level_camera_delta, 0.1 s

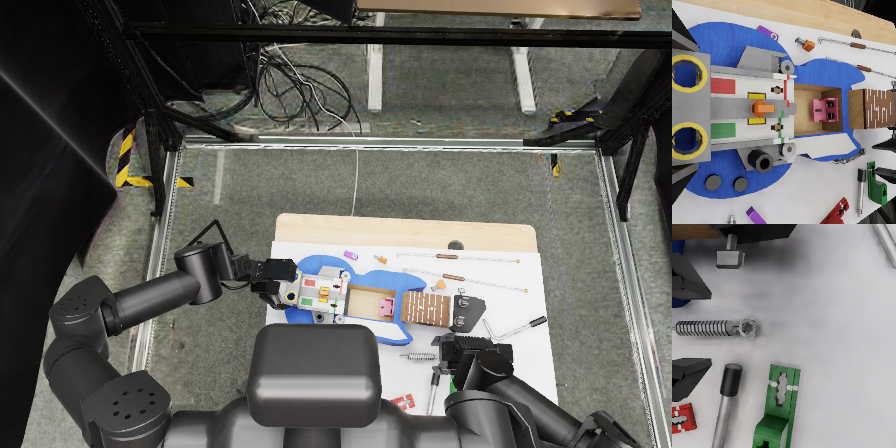R 290 1298 124, -19 98 3, -3 2 -100, 52. L -92 1235 292, 61 79 -5, -14 5 -99, 88. Camera 1364, 2 93 36, 100 -2 0

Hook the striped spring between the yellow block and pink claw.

R500500500500500500501 L502505503495501501459
